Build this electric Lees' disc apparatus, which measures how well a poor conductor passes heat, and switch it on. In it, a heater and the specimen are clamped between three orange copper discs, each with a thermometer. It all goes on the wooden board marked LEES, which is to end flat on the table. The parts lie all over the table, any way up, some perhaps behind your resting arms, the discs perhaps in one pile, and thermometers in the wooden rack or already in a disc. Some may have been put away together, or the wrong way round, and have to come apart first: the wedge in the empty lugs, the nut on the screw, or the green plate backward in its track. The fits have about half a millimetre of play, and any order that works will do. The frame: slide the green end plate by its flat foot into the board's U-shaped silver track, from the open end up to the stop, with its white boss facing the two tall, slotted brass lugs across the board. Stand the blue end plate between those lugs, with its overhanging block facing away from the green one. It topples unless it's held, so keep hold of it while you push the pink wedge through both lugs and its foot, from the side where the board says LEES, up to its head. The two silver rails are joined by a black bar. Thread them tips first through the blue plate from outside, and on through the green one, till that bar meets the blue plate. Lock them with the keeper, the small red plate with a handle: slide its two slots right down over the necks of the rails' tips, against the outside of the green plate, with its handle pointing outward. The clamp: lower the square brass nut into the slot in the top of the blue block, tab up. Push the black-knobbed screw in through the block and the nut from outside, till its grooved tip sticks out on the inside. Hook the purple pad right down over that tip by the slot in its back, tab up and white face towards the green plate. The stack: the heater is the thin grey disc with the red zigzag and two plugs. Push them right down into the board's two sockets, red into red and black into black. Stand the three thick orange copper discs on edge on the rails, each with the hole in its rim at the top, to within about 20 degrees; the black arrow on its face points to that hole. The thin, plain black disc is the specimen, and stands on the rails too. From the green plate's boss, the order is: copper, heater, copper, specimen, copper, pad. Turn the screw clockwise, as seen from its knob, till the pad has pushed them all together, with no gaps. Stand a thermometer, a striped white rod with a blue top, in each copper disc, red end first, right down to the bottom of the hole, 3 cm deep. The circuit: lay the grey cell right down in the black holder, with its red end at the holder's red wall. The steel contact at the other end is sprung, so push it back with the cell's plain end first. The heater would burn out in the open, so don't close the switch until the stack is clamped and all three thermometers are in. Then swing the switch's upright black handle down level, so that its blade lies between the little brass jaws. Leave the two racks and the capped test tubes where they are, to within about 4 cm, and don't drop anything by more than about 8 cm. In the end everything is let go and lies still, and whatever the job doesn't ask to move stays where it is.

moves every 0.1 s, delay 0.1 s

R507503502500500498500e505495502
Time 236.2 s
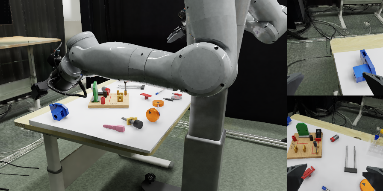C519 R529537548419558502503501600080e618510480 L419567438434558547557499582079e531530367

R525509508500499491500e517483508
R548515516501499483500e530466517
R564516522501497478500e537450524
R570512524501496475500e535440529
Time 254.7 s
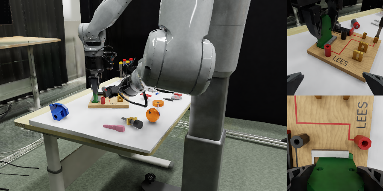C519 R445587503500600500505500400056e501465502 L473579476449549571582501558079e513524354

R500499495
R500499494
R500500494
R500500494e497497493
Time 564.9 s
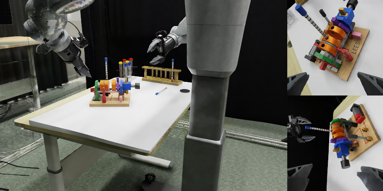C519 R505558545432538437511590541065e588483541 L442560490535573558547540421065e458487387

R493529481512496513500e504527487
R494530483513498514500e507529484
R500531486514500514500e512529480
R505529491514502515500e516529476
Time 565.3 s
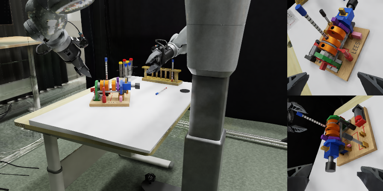C519 R503570538428536441492580560065e590494535 L442560490535573558547540421065e458487387

R512529496515504514500e520527473
R520529502517507512500e524524470
R530527508518509511500e529519467
R541525511519510509500e531515465
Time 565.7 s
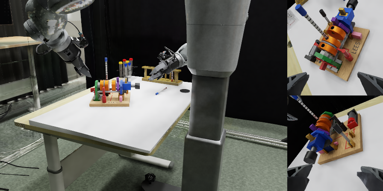C519 R509581539417534455482559579065e599503524 L442560490535573558547540421065e458487387

R551524516520511506500e532510464
R559521517520511503500e532505463
R565517517519511501500e531501464
R570512517519510499500e530496465
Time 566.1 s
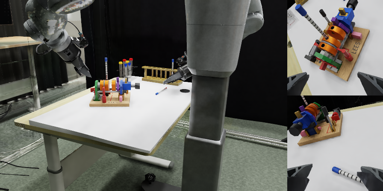C519 R531589545410538478491532594065e610506510 L442560490536573558547540421065e458487387

R572508515518509496500e527493468
R570504513516507495500e524491471
R562500509514505495500e520490475
R552499507512504495500e516491480
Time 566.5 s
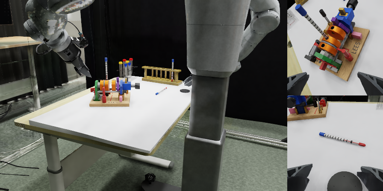C519 R560591551412547498501507600065e620503498 L442560490536573558547540421065e458487387

R540498504509503496500e512492485
R523497502505502498500e507495491
R509498501e503498496
hold
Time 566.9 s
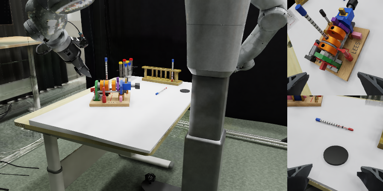C519 R568591551413550503504500600065e623502494 L442560490536573558547540421065e458487387

hold
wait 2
R494504500e498502503
R482510500e494505507
R478512500e493505508
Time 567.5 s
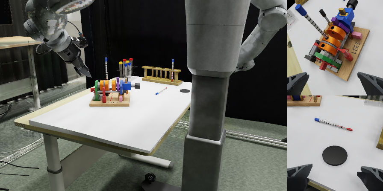C519 R566592552413550504504500600065e623502495 L442560490536573558547540421065e458487387

R487506499e495503506
R496502500
hold
hold
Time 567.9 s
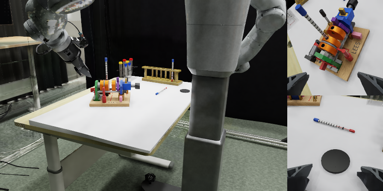C519 R562594552413550503504500600065e621503496 L442560490536573558547540421065e458487387

hold
R499501500
R498502500
R496502500
R496502500
R496502500
R496502500
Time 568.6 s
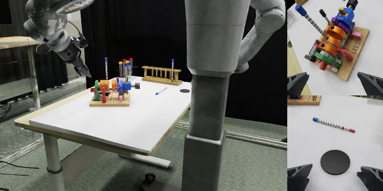C519 R561594552413550503504500600065e621504496 L442560490536573558547540421065e458487387

R496502500
R496502500
R496502500
R496502500
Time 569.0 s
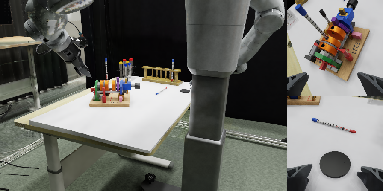C519 R559595552413550503504500600065e620504497 L442560490536573558547540421065e458487387

R497502499
R497502499
R497502500
R496502500
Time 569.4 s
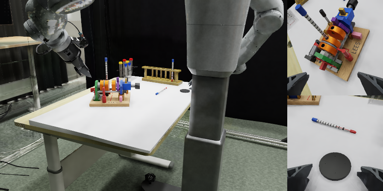C519 R558596552413550503503500600065e620505497 L442560490536573558547540421065e458487387

R497503500
R497503499
R497503499
R496502499
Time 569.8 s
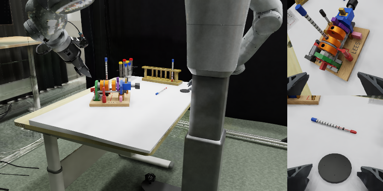C519 R557597552413550503503500600065e619505497 L442560490536573558547540421065e458487387

R497502500
R496502500
R496503500
R497503499
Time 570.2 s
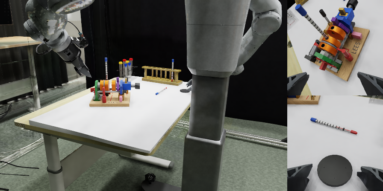C519 R555597552413550503503500600065e618506497 L442560490536573558547540421065e458487387

R497503499
R497502499
R498502500
R498502500
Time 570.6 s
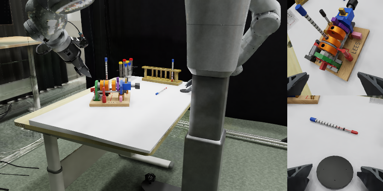C519 R554598552413550503503500600065e618507497 L442560490536573558547540421065e458487387

R498502499
R498502499
R499503499
R499503500
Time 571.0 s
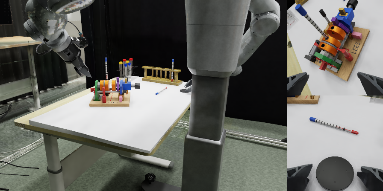C519 R554599552413550503504500600065e617507498 L442560490536573558547540421065e458487387

R499503499
R498502499
R498502499
R498502500
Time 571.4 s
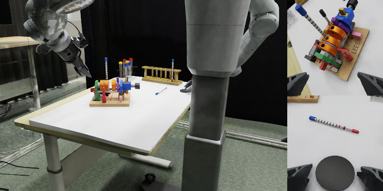C519 R553599552413550503503500600065e616508498 L442560490536573558547540421065e458487387

R499503499
R499503499
R498503499
R499502500
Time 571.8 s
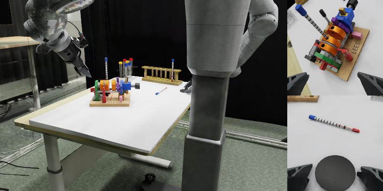C519 R552600552413550503503500600065e616508498 L442560490536573558547540421065e458487387

R500500500
R500500500
hold
hold
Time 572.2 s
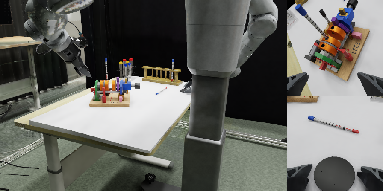C519 R552600552413549503504500600066e616508498 L442560490536573558547540421065e458487387

R500500500500500500494
R500500500500500500494
R500500500500500500487
R500500500500500500487
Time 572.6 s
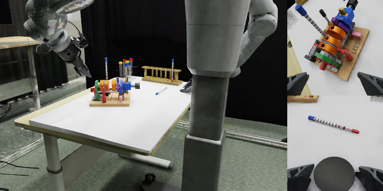C519 R552600552413549503504500600054e616508498 L442560490536573558547540421065e458487387

R500500500500500500487
R500500500500500500487
R500500500500500500494
R500500500500500500494
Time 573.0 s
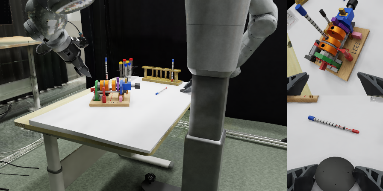C519 R552600552413549503504500600051e616508498 L442560490536573558547540421065e458487387

R500495500500500500494
R500489500500500500504
R501480500
R501475500
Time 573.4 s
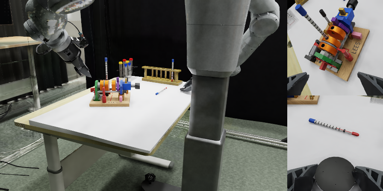C519 R552595552413550503504500600051e620504496 L442560490536573558547540421065e458487387

R501465500
R501457500
R502451500
R502450499
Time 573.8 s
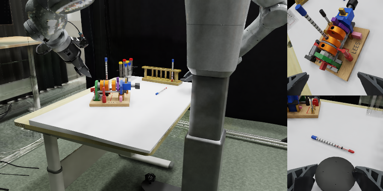C519 R552580552413549503504501600051e627496494 L442560490536573558547540421065e458487387

R502450499
R502450499
R502450499
R501449499
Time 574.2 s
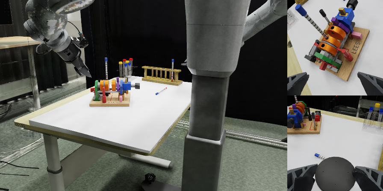C519 R552560553413549503504500600051e633486490 L442560490536573558547540421065e458487387

R501470499
R501490499e501502492
Re499507494
R499498501
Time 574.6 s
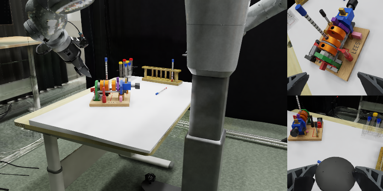C519 R552553552413550503504500600051e635481487 L442560490536573558547540421065e458487387

R499498501
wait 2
R497500498e499502500
R492504495501497501500e498505502
R483509489502494501500e496510504
R474514484502492501500e493515507
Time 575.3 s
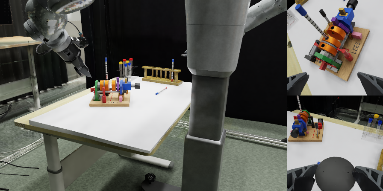C519 R548556550413550499498498600052e633485488 L442560490536573558547540421065e458487387

R464516478503489502500e491519509
R455517472504486502500e488522512
R449516468506483503500e485525515
R443514463508481504500e481527517
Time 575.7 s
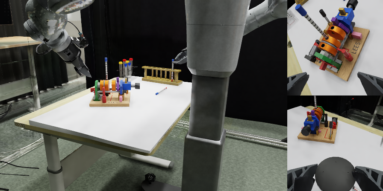C519 R531563538414549485478491597051e628493493 L442560490536573558547540421065e458487387

R439512460510479505500e478528519
R436508455512476506500e474528521
R435504453514474507500e470527524
R435500452516473508500e467525525
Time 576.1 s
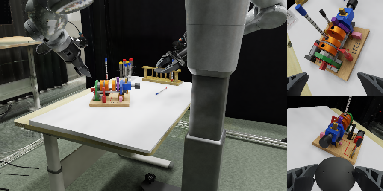C519 R511568523419548468452474584051e620502500 L442560490536573558547540421065e458487387

R438497452519472509500e465522527
R442493453522470510500e463518528
R447491455524470511500e461514529
R452490458526470512500e460509529
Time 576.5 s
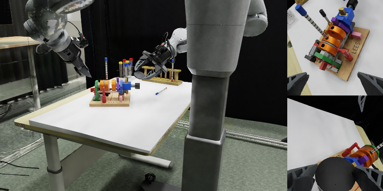C519 R489568505429553452429446546051e606509511 L442560490536573558547540421065e458487387

R459491462527470511500e460504529
R464491468528470511500e459500529
R469491476529470512500e461495528
R474492483530471512500e463491527
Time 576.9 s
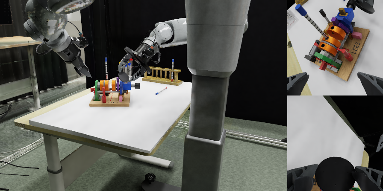C519 R474566492444565450434428481051e589509523 L442560490536573558547540421065e458487387

R478494490531473511500e466487526
R482494497530474510500e468484524
R485495504530475509500e471482522
R487495511530477508500e475480520
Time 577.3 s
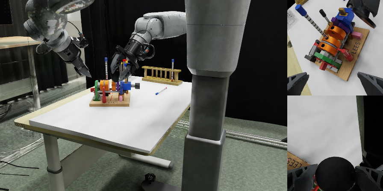C519 R468565492450577461455438436051e578504531 L442560490536573558547540421065e458487387

R489495514528479507500e478479519
R490494518526481507500e482478517
R492494522525483506500e485478514
R494493523523485504500e488480512
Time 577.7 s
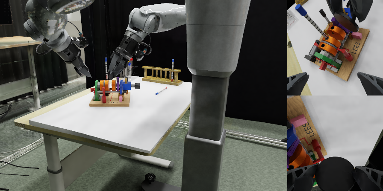C519 R464564499450584479482466408051e571497538 L442560490536573558547540421065e458487387

R495493522521487503500e490482510
R495493521518489503500e492483509
R497494518515491502500e494485507
R498494516512494501500e496488505
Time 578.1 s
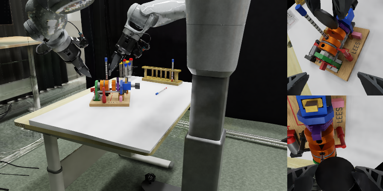C519 R462562508449586494498492400051e568490541 L442560490536573558547540421065e458487387

R498495511509495501500e497492504
R499497507505497501500e499495502
Re500498501
hold
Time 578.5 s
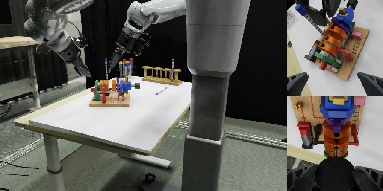C519 R461560512448586499502500400051e567488542 L442560490536573558547540421065e458487387

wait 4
R500502499
R500503499
R500505499
R500506500
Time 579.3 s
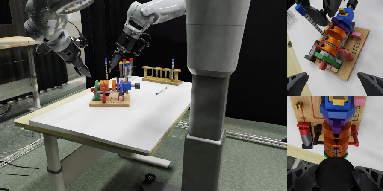C519 R461561511448585498503500400051e567488542 L442560490536573558547540421065e458487387

R501505500
R501505500
R500505500
R500506500e496497501
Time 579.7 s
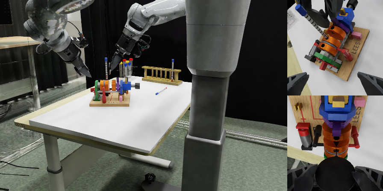C519 R461562511448586498503500400051e566488542 L442560490536573558547540421065e458487387

R500505500e496496502
R500504501
R500503501
R500504501
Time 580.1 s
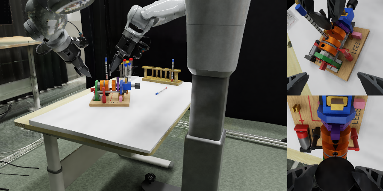C519 R462564511448586498503500400051e566487542 L442560490536573558547540421065e458487387

R500505500
R500506500
R500505499
R500505500
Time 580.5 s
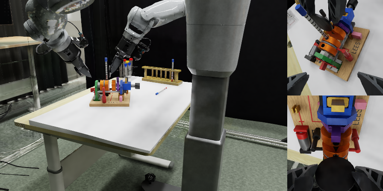C519 R461565511448585498503500400051e565488542 L442560490536573558547540421065e458487387

R501505500
R501506500
R500506500
R500505500
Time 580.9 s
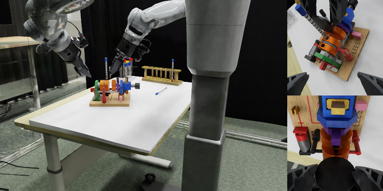C519 R461567511448585498503500400051e565488542 L442560490536573558547540421065e458487387

R500504500
R501505500
R501506500
R501506499
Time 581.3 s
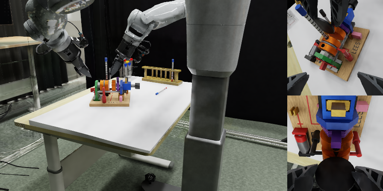C519 R462568511448585498503500400051e565489542 L442560490536573558547540421065e458487387

R500505499
R500505500
R500505500
R500506500
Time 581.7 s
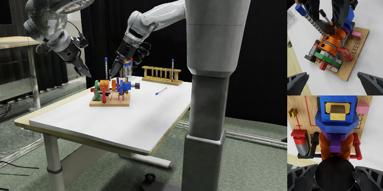C519 R461570511448585498503500400051e565489541 L442560490536573558547540421065e458487387

R500506500
R501505500
R501505500
R500505500
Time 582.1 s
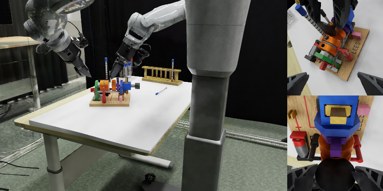C519 R461571511448585498503500400051e564490541 L442560490536573558547540421065e458487387

R500506500
R500505500
R501505500
R500505500
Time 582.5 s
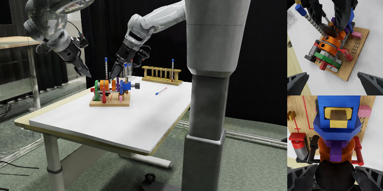C519 R461573511448585498503500400051e564490541 L442560490536573558547540421065e458487387

R500506499
R500506499
R501506500
R501505500
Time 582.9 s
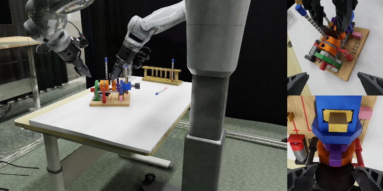C519 R461575511448585498503500400051e564491541 L442560490536573558547540421065e458487387

R501505500
R500505500
R500506500
R500506500
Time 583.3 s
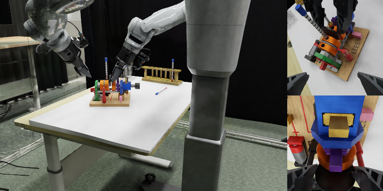C519 R461576511448585498503500400051e564492540 L442560490536573558547540421065e458487387

R501505499
R501505500
R500505500
R500505500
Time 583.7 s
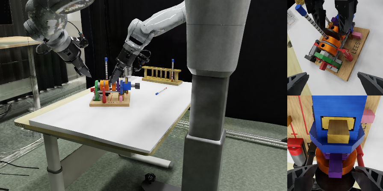C519 R461578511448585498503500400051e563492540 L442560490536573558547540421065e458487387

R500505499
R501505500
R501505500
R500506500
